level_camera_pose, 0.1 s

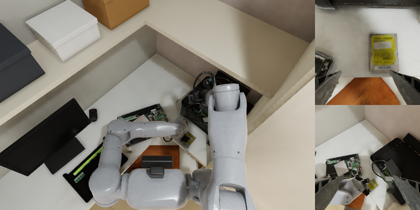R 197 712 459, -10 82 57, 99 1 16, 82. L 161 1193 458, 17 97 20, 75 0 -66, 81. Camera 1260, 1 86 51, 100 -1 0
R549678365490582557599501516082 L540798365517597520575500434081

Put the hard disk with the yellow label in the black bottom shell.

L552802365517597519575500433083
